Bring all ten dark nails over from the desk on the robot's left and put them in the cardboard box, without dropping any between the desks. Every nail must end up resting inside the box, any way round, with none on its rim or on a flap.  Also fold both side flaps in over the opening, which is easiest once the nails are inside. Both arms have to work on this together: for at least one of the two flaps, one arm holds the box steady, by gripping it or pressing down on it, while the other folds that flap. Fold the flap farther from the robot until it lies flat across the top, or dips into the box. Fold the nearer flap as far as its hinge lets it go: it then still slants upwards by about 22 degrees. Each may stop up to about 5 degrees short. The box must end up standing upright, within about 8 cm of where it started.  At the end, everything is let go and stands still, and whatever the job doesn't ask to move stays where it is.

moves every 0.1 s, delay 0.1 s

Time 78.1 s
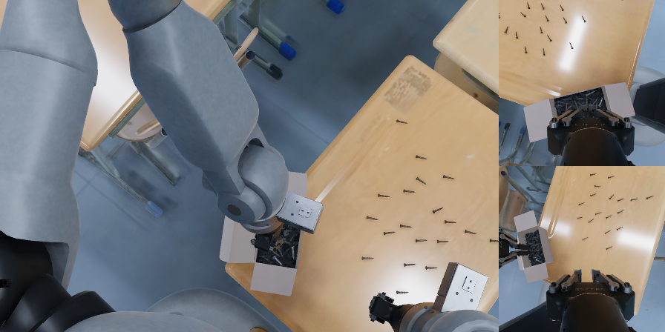C573 R550724264492597524590517460020e601664169 L515745292520598491464499407005e463602345

hold
L500500500500500500514
L500499500500500500509
L500492501500500500507e505485495
L499486502e503477493
L492480514500500501500
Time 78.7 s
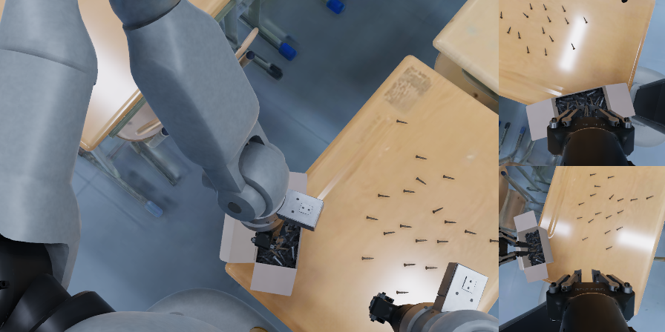C573 R550724264492597524590517460020e601664169 L515743293520598491464499407013e463598345

L485477525500498501500
L479482545501496502500
L472490555501496503500e465470492
L471496566502495503500e471475491
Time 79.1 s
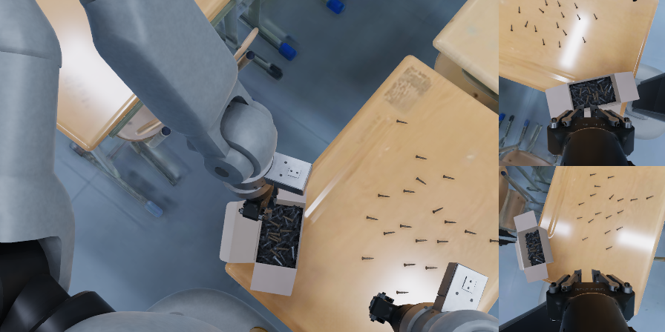C573 R550724264492597524590517460020e601664169 L508735305519598491467498406013e451588343

L471499567502494503500
L471501568502493503500
L472501567502493503500
L472500568502493503500
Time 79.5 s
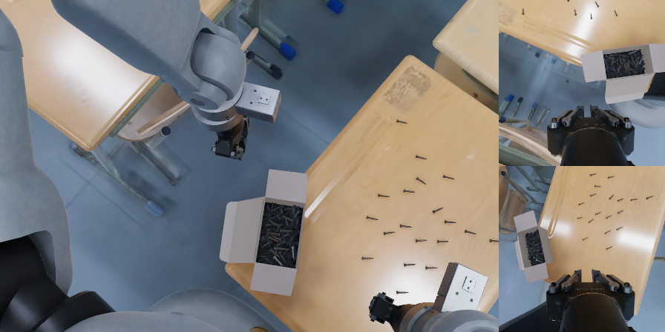C573 R550724264492597524590517460020e601664169 L495735331515599494475498403013e440581340

L472500569502493503500
L471500570502493503500
L471500570502493504500
L471500570502493504500
